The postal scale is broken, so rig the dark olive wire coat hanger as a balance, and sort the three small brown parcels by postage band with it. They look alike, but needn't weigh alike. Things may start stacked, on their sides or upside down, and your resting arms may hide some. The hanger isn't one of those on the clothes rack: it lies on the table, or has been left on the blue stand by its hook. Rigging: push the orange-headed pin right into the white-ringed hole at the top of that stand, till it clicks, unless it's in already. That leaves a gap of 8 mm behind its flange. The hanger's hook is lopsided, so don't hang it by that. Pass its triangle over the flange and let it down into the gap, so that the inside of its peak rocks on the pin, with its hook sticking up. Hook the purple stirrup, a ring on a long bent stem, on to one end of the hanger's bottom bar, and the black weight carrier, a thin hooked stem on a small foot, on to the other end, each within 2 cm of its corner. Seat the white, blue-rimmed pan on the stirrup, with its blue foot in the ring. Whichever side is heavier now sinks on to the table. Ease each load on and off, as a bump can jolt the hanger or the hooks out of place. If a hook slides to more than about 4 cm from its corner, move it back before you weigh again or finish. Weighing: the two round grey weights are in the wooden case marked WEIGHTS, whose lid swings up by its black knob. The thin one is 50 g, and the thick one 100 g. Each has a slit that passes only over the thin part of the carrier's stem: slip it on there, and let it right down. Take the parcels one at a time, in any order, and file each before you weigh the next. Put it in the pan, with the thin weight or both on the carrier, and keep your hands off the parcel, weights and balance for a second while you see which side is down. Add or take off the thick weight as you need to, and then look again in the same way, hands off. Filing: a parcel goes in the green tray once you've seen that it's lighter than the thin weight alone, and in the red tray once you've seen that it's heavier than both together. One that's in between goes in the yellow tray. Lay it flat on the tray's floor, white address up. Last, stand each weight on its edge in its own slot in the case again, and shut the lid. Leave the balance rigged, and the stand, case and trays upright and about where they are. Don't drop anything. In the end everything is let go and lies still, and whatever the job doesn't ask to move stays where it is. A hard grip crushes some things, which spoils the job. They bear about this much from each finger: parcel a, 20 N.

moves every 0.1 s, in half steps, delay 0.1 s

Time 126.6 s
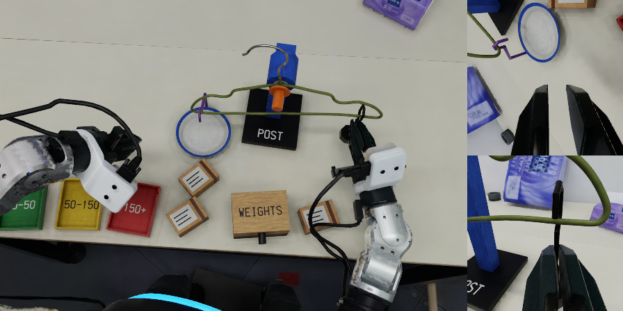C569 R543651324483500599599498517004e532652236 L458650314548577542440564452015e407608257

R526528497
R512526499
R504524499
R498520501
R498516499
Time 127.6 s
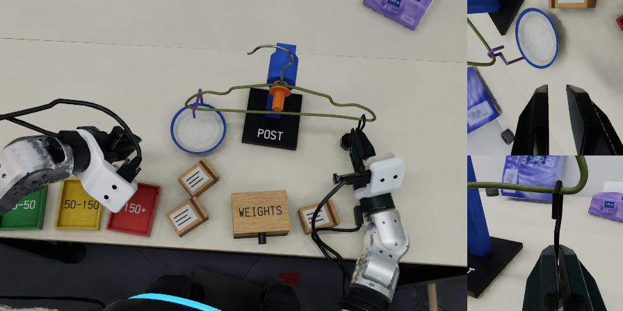C569 R544658324483499599599499517004e532651237 L458650314548577542440564452015e407608257

R499510498
R499508498499502502514
R499508498499502502514
R501508498498502501511
R501508498
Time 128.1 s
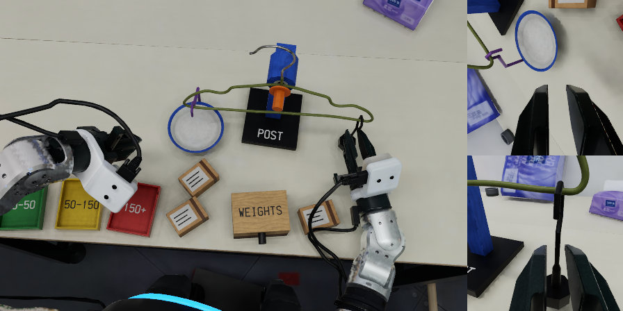C569 R544659324484499599599500516015e532651237 L458650314548577542440564452015e407608257

R501506498
R501504498
hold
hold
hold
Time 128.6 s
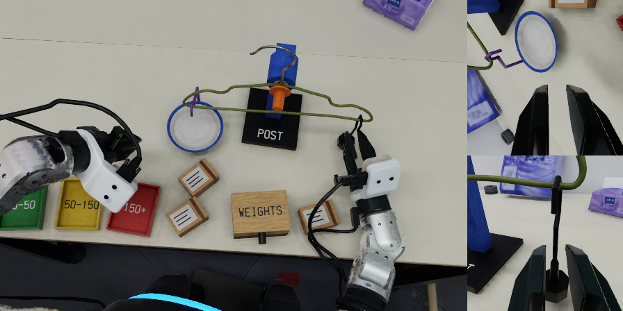C569 R544660324484500599599500516016e532651237 L458650314548577542440564452015e407608257

hold
hold
hold
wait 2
R503500482 L509486474501504498514
R507500465 L516474448502508493514
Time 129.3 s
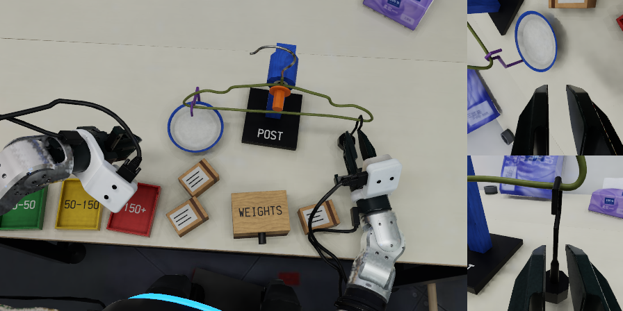C569 R544660324484500599599499516016e532651236 L457650314548577542440564451018e407609256

R508498454 L529456434505514490509
R509484443 L541448440513518486500
R511476430 L546462437513522488500
R512470432 L541480440511520488500
R508474462 L546498441511524488500
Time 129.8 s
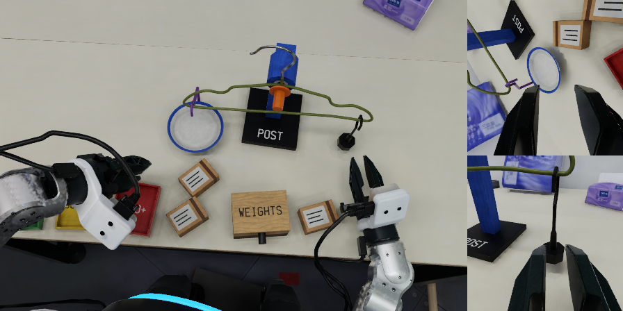C569 R546660311485502599599499515016e531653226 L464644300558572539442570458029e405613247

R505482488 L554510441510526485500
R503494497 L548516449507524488500
R503496497 L551522446504524486500
R504496499 L556526442506528484500
L553526445504526484500
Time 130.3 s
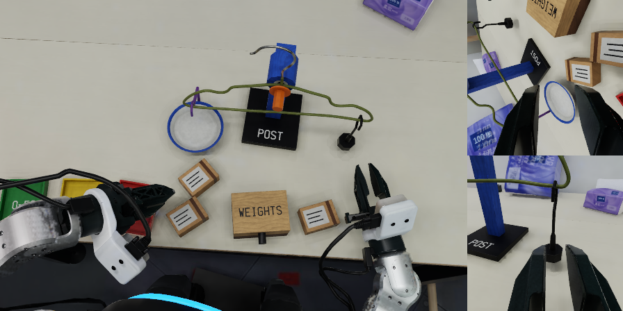C569 R546657308484500599599498516016e530653222 L472645291569563535443577472029e405617243

L555528445504526486500
L560530441506528484500e519552494
L554528447504524486500e519550493
L555538453502524487500
L558546463502522491500
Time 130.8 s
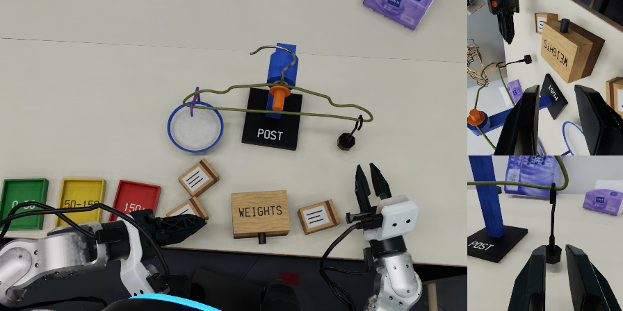C569 R547657308484499599599499516016e530653222 L484650282582551525450586488029e409627242

L561546466501522489500
L552546471498518492500
L541542476496514495500
L534534482497510497500
L530526483497510497500
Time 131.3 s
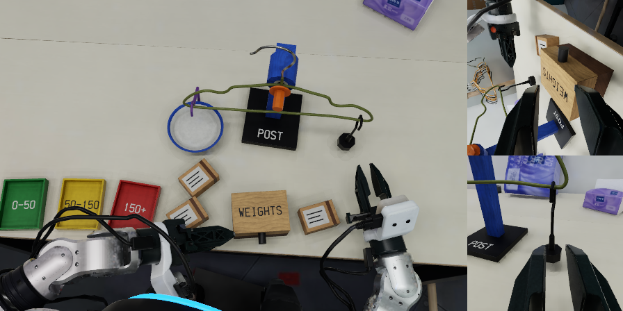C569 R547657308484500599599499516016e530653222 L494658279587545519455589496029e415637245

L527520484497508497500
L523516485497508497500
L520512484499508496500
L520510484499508496500
L520510484499506496500
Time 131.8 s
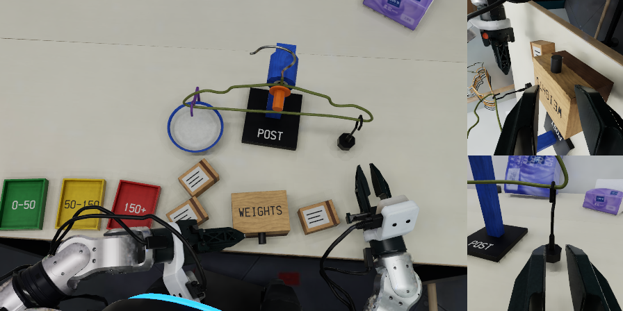C569 R547657308484500599599499516016e530653222 L498662280588545516455589497029e418640247

L521508486499506496500
L516504485499506496500
L512500484499506496500
L510496485497506497500
L510496485497506497500
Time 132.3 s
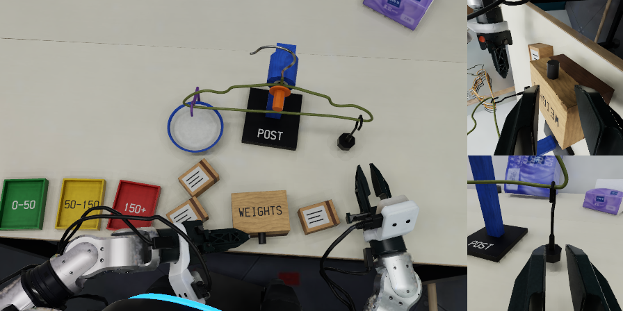C569 R547657308484500599599499516016e530653222 L500664280588544516456590498029e419642247

L510496483497504497500
L510496483497504497500
L508494485
L506494492
L503496495
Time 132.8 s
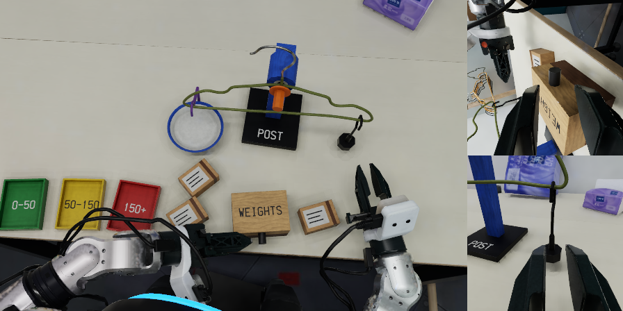C569 R547657308484500599599499516016e530653222 L501664278589544514456590498029e420642247

hold
hold
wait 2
L516508504
L529516508
L536526510501502502500
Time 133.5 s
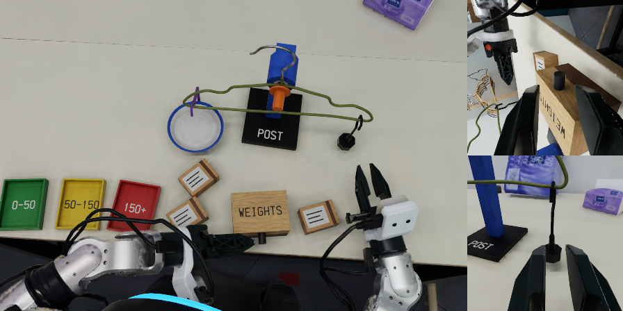C569 R547657308484500599599499516016e530653222 L503663278590542513458591498029e421643248

L534532511
L531530508
L531528508
L516522506
L505514505
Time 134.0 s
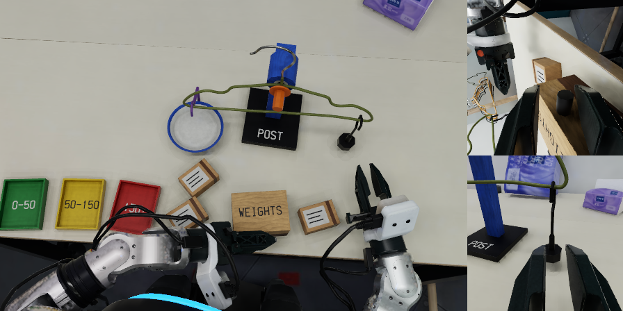C569 R547657308484500599599499516016e530653222 L511667279590542512458591498029e428647251

L498496507488492501494
L499480511475484499494
L500468515465478493490
L499464517462476492493
L500464521462476492500
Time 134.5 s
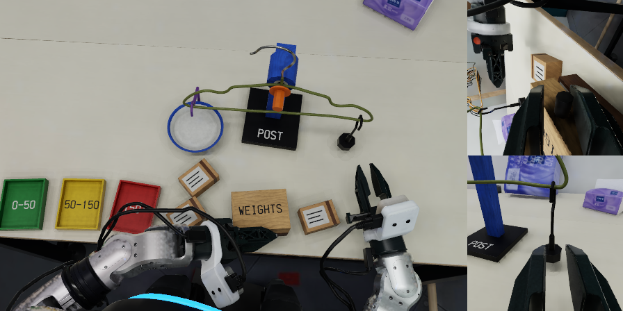C569 R547657308484500599599499516016e530653222 L511666281589544513459589482020e430649250

L498466523462476492500
L499468525460476493500
L499472525460476493500
L499474525460476493500
L497476526462476492500
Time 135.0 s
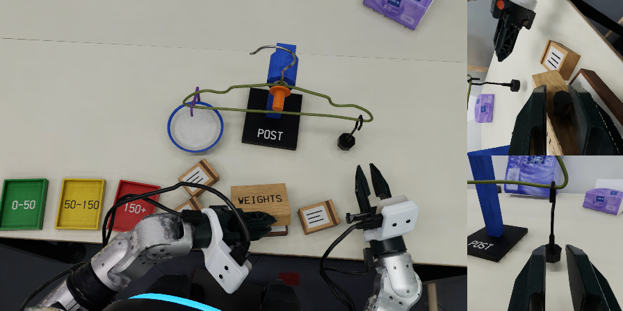C569 R547657308484500599599499516016e530653222 L511660285588544516469580449018e433651248

L498476528462476490500
L496478528462478492500
L496480528462478492500
L496484528462478492500
L496486528462476490500
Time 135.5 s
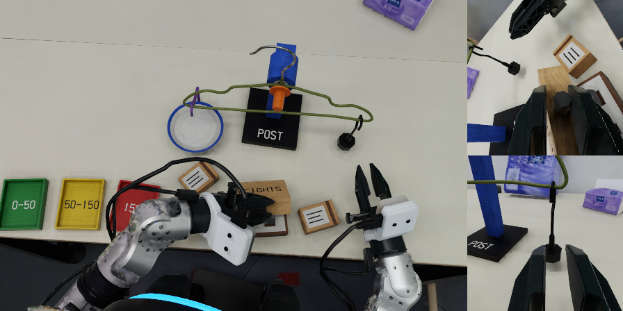C569 R547657308484500599599499516016e530653222 L510655291588544519484563424018e439653249

L496488530462476492500
L496490530462478492500
L496492530462478492500
L496494528462478490500
L494498529460476491500
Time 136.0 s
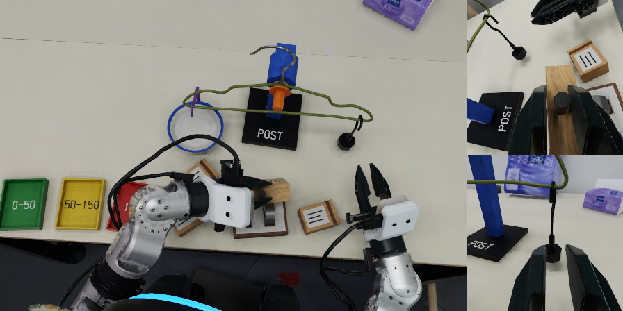C569 R547657308484500599599499516016e530653222 L509653296588543521501542409018e446654251

L494502531460478493500
L496504530460478493500
L496506530460478493500
L496508528460476491500
L496508528462478490500
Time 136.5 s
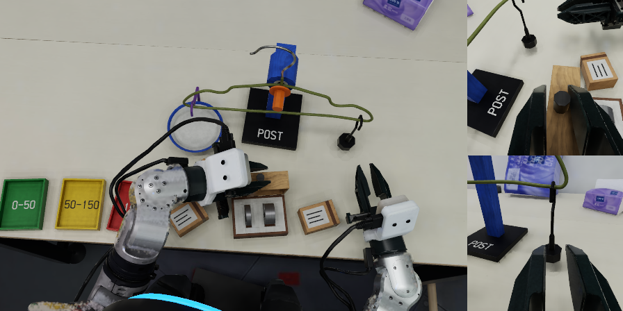C569 R547657308484500599599499516016e530653222 L508652303587543524521511403018e453653255

L498510528462478490500
L500512529462478490500
L500514529460478491500
L500514529462478490500
L499516527462478490500
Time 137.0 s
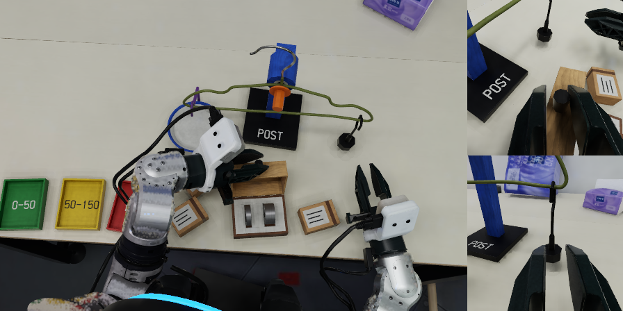C569 R547657308484500599599499516016e530653222 L507655310587543526537481409018e458652259

L501510518476486495500
L501510516478488496500
L502508514480490495500
L504508515479488493500
L503506512486492496500
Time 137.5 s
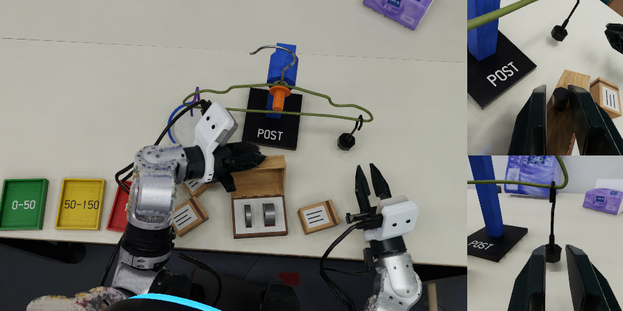C569 R547657308484500599599499516016e530653222 L506657314585543529546461420018e461650262

L506502507493496498500
L507498502
L509490493512508505512
L508484485524516510512
L511484487523516508507
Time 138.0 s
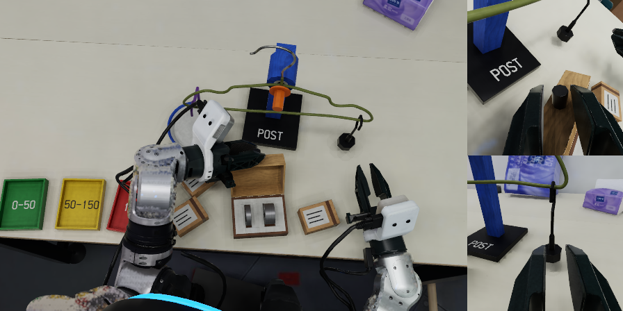C569 R547657308484500599599499516016e530653222 L506658314585543529548458423025e462650262

L510488493514510504500
L508492498507504502500
L508494498
L506496500
L506496500
